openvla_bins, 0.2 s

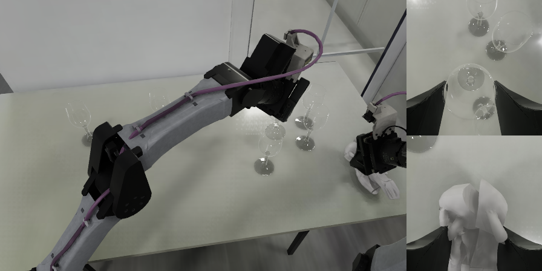R 413 61 793, -26 -10 96, 92 -32 22, 45. L 186 -75 732, 59 -8 80, 70 55 -46, 56. Camera 711, -2 -62 -79

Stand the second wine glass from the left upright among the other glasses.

129 132 134 129 128 128 6 138 133 128 128 126 126 45
